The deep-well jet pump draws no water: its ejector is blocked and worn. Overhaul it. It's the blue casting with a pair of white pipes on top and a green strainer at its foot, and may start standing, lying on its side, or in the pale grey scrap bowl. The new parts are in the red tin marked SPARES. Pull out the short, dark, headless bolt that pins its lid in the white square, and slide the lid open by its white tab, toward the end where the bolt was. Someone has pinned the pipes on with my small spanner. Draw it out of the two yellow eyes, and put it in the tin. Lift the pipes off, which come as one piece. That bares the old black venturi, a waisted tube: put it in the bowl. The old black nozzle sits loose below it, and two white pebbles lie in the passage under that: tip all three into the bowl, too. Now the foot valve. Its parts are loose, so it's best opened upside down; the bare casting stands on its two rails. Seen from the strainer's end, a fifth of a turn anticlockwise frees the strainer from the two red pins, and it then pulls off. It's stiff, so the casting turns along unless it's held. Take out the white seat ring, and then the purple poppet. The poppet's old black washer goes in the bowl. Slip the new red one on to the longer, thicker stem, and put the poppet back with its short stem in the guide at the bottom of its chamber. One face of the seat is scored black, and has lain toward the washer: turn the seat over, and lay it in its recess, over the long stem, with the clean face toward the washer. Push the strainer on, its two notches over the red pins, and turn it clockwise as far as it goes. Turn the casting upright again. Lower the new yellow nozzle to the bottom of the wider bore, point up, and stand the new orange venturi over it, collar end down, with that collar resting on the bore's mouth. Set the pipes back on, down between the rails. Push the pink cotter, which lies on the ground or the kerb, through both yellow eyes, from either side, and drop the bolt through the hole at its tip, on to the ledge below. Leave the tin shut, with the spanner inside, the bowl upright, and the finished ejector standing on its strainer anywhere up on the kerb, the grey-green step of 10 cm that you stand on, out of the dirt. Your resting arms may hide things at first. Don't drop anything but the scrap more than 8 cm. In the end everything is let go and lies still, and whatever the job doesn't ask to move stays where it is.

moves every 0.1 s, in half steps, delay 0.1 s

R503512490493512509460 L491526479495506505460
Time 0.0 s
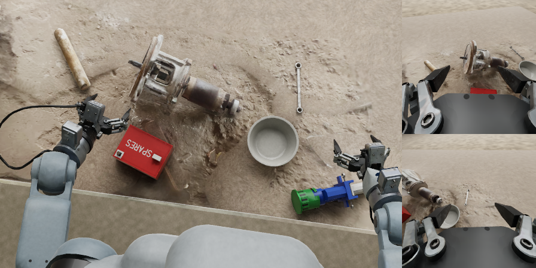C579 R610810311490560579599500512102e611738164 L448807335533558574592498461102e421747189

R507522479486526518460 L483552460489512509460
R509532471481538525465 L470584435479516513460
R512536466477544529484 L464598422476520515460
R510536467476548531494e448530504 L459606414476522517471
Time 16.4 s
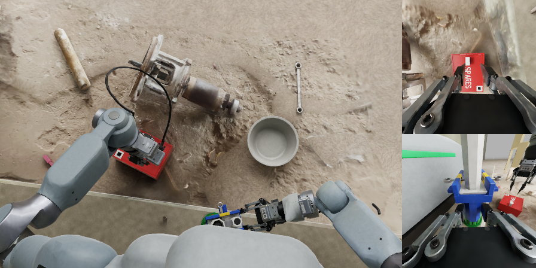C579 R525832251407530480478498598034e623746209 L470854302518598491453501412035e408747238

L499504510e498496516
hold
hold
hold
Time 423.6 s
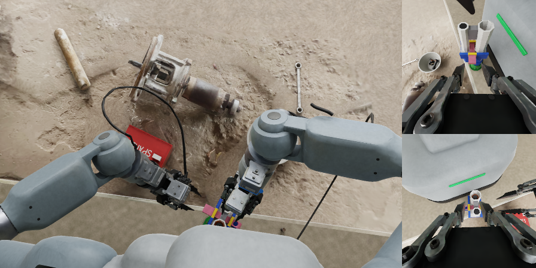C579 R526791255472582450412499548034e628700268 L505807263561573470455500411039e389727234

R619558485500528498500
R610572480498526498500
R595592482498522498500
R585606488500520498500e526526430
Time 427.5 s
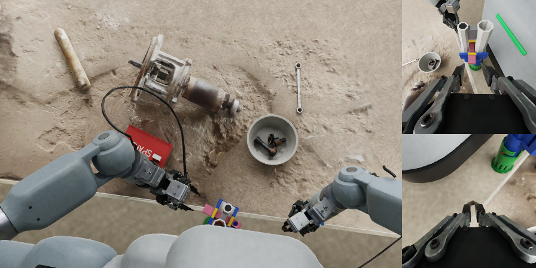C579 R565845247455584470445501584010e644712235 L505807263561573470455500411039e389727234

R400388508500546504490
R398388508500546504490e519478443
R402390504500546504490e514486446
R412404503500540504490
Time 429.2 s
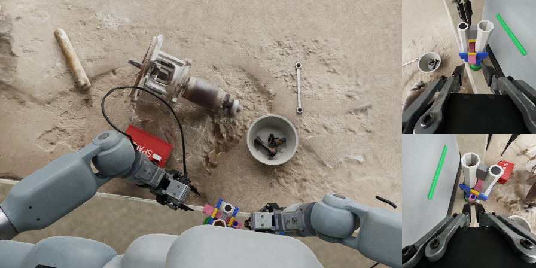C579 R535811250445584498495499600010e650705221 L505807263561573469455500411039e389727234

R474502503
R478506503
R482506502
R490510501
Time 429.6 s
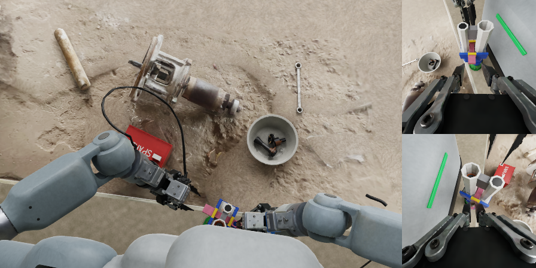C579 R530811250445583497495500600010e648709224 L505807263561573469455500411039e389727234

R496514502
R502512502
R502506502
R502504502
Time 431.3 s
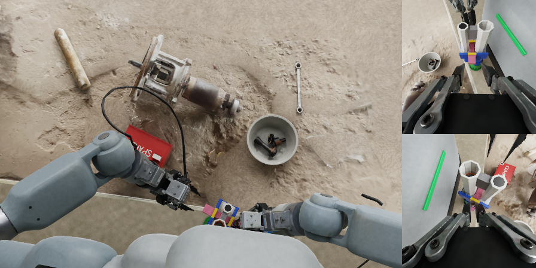C579 R529814250445583498495500600010e647710225 L505807263561573469455500411039e389727234

R500508498
R502508500
R500508500
R500508500
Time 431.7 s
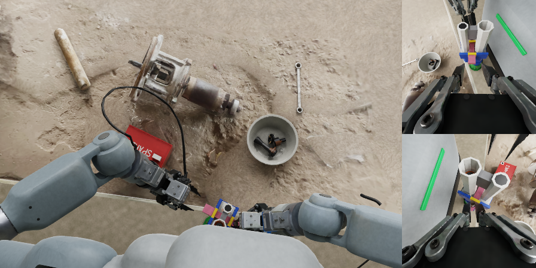C579 R529815250445583498495500600010e647711225 L505807263561573469455500411039e389727234

R500508498
R500504500
R500502498
hold
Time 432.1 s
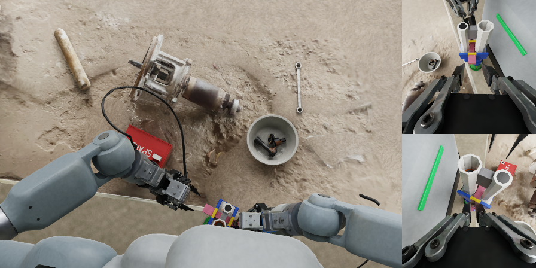C579 R529816250445583498495500600010e646712225 L505807263561573469455500411039e389726234

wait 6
R500500500498500500514 L485480508
R500500500498500500507 L468462516
R500498502500500500505 L452458552502496502540
L447466579502492504540
L447484611503486508540
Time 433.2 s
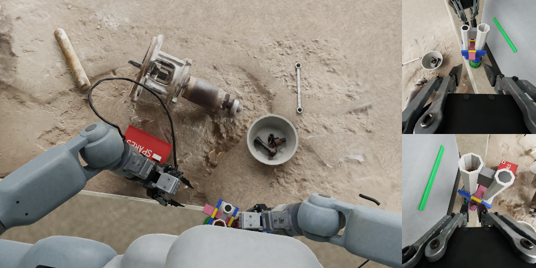C579 R529816250445583497495501600018e647712225 L498800269561573470456499410059e386721235

L449496625503484510521
R515476504 L454502631501482510509
R529454505 L454502631501482510500
R557452519494506499540 L454502631501480510500
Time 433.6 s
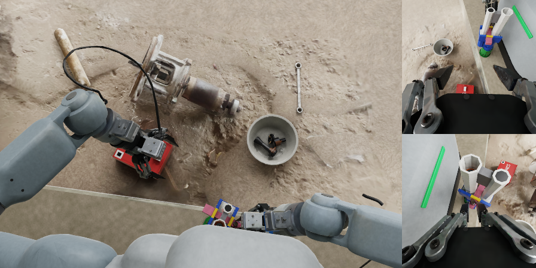C579 R531814250445584497495500600017e648709224 L488799292559577476465497406089e387722241

R579460533487512496540 L454500631503480510500
R604492558482522488533 L454500631503482510500
R613518569478528485514 L453500629501482508500e522498564
R622532576476530485505 L453502627501480508500e520490566
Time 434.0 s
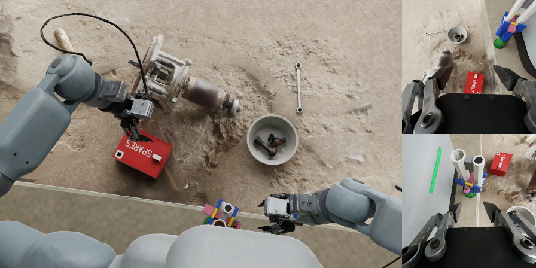C579 R547809256448585493506512599057e651699219 L479799317556581484477497403089e392725251

R622532578476530485500 L447504625501480512500
R624534577476532487500 L444504622499480512500
R620532576479532491500 L444502620501480510500
R624532575481534492500 L436502619501478512500e526480563
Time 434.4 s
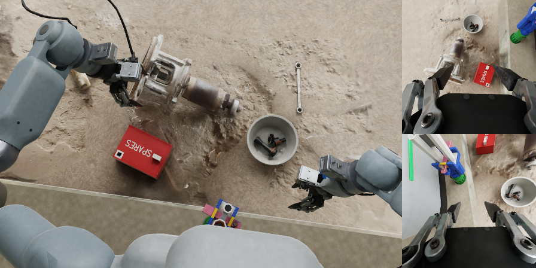C579 R570815270453588487528528592059e651698220 L468800341551585492491496401089e398724263

R622530576481536496500 L433502615499476512500e526472565
R622532574484538500500 L425502612500474514500
R624532575486540504500e490528517 L423504608502474514500
R626532573489542505500e486536520 L420504606502474514500
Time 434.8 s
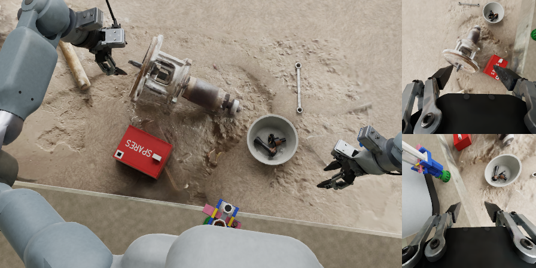C579 R593820284450586488549539578059e650701224 L455800364544590500507497400089e404720276

R626534571489544509500 L418502605500472514500
R625534569491544509500 L416502603500472514500e555460574
R629534569491544509500 L414502603502472514500e570450580
R612528557493538509500 L422502584500476514500
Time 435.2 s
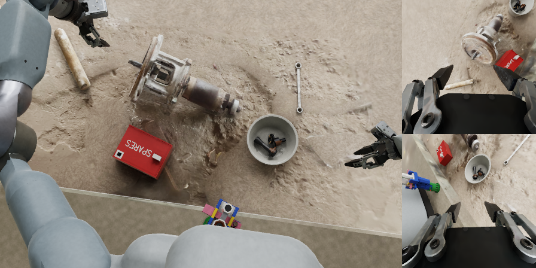C579 R615826298441581497565549559059e647708231 L439801385534594508525500403089e415715289

R597526549493534505500 L436500566499478510500
R556516525496520502500 L462500537500486504500
R524506511500508500500 L479498509498492502500
R504500501 L488502497
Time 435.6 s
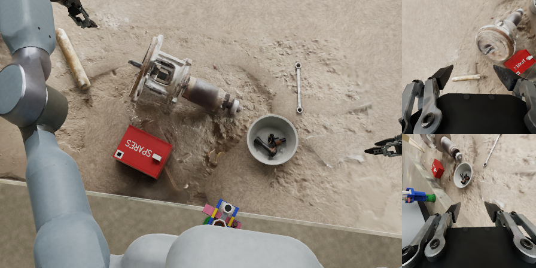C579 R630829305439579505572553545059e641716239 L429801396528595512535502407089e430706301

hold
L504500501e496504497
Le491504495
Le491504495
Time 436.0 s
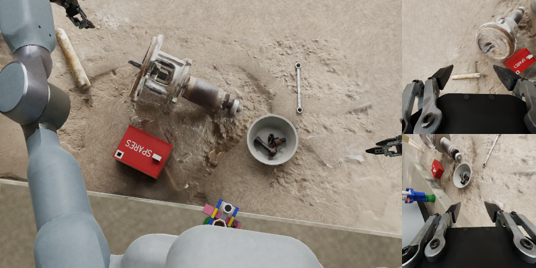C579 R630830305439579505572553544059e641716239 L429801396527596512536501407089e431706302

Le491504495
Le491504495
Le491504495
Le491504495
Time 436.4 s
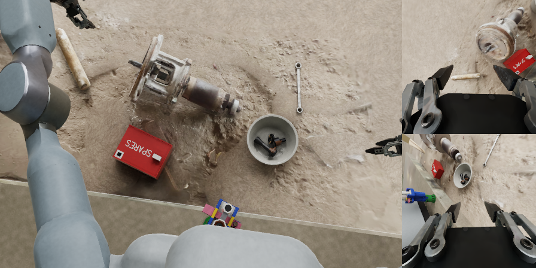C579 R630829305438579505572553544059e641716239 L429801395528595512536501407089e431706302

Le491504495
Le491504495
Le491504495
Le491504495
Le491504495
Le491504495
Le491504495
Le491504495
Le491504495
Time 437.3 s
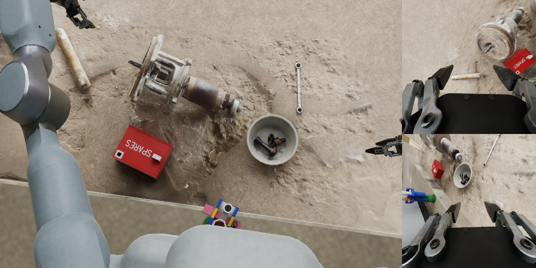C579 R630829305438579505572553544059e641716239 L429801396527595512536501407089e431706302

done
